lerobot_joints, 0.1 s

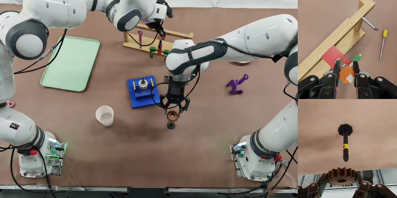R joints 28 10 25 -134 36 115 37, 120 -119 147, -69 7 -72, -11 -99 0, 57. L joints -23 34 -30 -92 16 150 6, 538 -68 244, 24 -41 -88, -88 -48 -1, 22. Camera -262 6 1100, 44 -1 -90, 1 -100 2
{"right_j1.pos": 28.4, "right_j2.pos": 9.9, "right_j3.pos": 24.6, "right_j4.pos": -134.1, "right_j5.pos": 36.3, "right_j6.pos": 114.6, "right_j7.pos": 37.1, "right_grip.pos": 66, "left_j1.pos": -22.6, "left_j2.pos": 33.9, "left_j3.pos": -29.9, "left_j4.pos": -92.3, "left_j5.pos": 16.1, "left_j6.pos": 150.2, "left_j7.pos": 6.2, "left_grip.pos": 25}

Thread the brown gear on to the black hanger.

{"right_j1.pos": 28.8, "right_j2.pos": 10.4, "right_j3.pos": 24.6, "right_j4.pos": -135.5, "right_j5.pos": 34.4, "right_j6.pos": 117.1, "right_j7.pos": 35.0, "right_grip.pos": 20, "left_j1.pos": -22.6, "left_j2.pos": 33.9, "left_j3.pos": -29.9, "left_j4.pos": -92.3, "left_j5.pos": 16.1, "left_j6.pos": 150.2, "left_j7.pos": 6.2, "left_grip.pos": 0}
